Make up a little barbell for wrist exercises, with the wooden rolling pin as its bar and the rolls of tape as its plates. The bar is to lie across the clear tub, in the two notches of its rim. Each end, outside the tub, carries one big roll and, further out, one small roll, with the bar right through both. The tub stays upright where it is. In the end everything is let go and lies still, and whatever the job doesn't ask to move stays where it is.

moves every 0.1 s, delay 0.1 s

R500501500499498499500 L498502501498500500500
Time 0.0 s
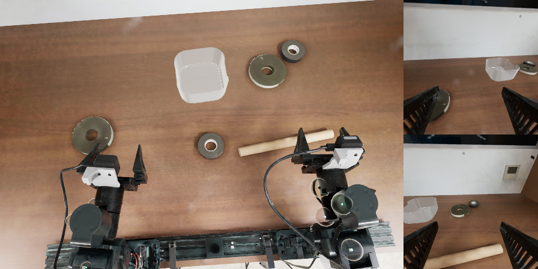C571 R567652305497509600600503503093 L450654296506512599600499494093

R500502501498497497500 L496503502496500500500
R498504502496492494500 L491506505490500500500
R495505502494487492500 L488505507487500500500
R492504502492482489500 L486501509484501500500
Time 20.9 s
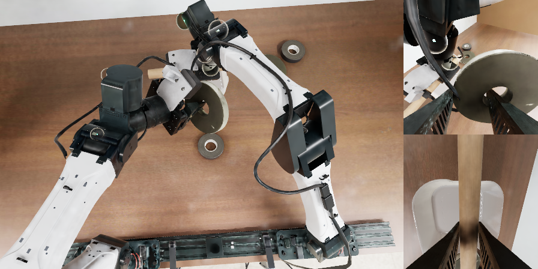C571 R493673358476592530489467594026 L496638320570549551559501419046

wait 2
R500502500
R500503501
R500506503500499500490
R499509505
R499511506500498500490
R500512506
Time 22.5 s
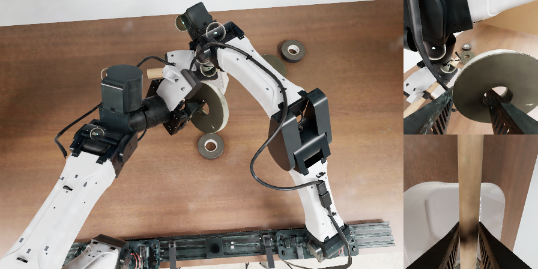C571 R492677360476592530489466593026 L496638320570549551559501419046

R502506498
R501506498
R501505498498499500515
R501505498498499500515
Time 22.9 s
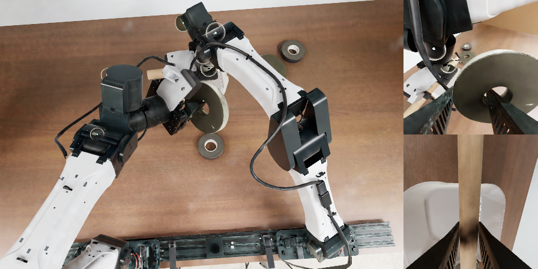C571 R492677360475592530487466593026 L496638320570549551559501419046

R502504498499500500513
R502503499
R503503499
R502500500
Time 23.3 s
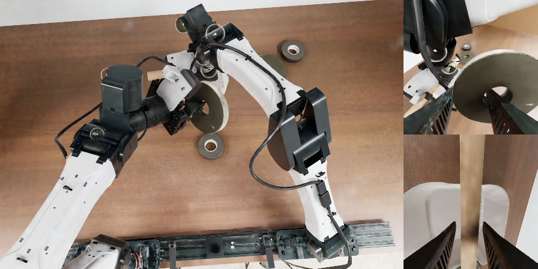C571 R492678360475592529486467593040 L496638320570549551559501419046

R503497499500500500522
R503495499500500500522
R505485496500500500510
R507475494
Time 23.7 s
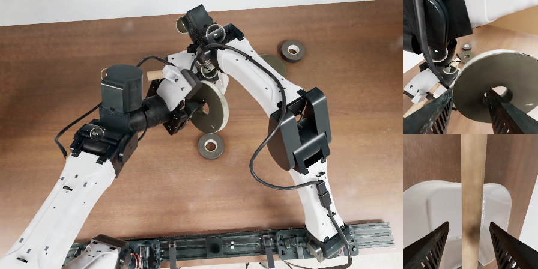C571 R492679359475593528486468594061 L496638320570549551559501419046

R512458492501502503500
R515440492503504505500
R522422492505508509500
R526413492506512513500
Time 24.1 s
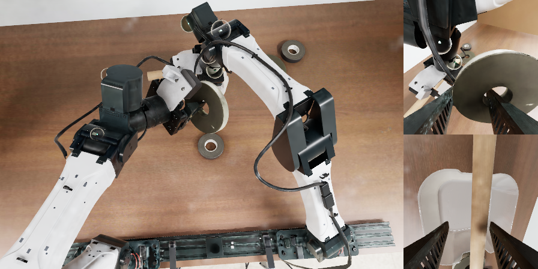C571 R498671356477594525488472595061 L496638320570549551559501419046

R531414488504515515500
R534419485502517516500
R533425481500518517500
R531428478499519518500
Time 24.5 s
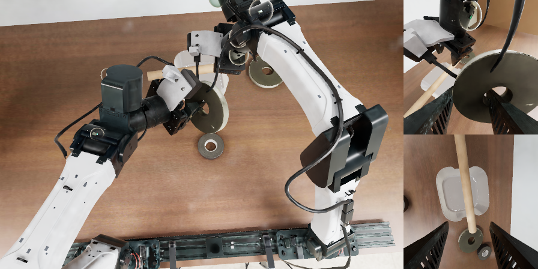C571 R508651354470590531505469595061 L496638320570549551559501419046

R529431475499520519500
R527433473498520521500
R525439470497520521500
R523443468496520522500
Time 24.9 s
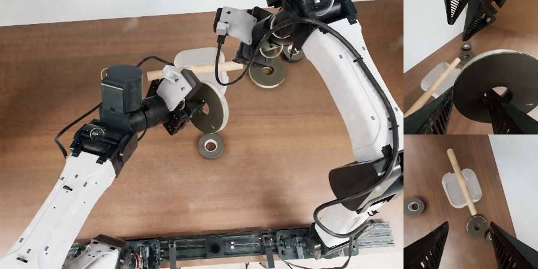C571 R520632348461585536528474592061 L496638320570549551559501419046

R518452465495519522500
R515457463495518523500
R511465461494518523500
R507469462494518524500
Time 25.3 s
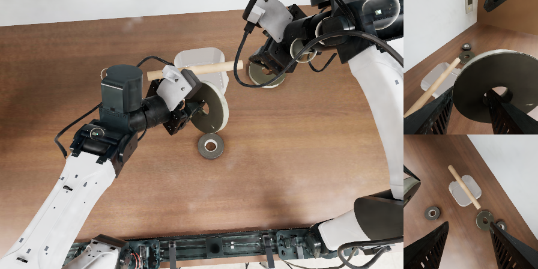C571 R527620338453578540550486586061 L496638320570549551559501419046

R502477461493517524500
R499484460492517524500
R495493459490517524500
R492499459490517524500
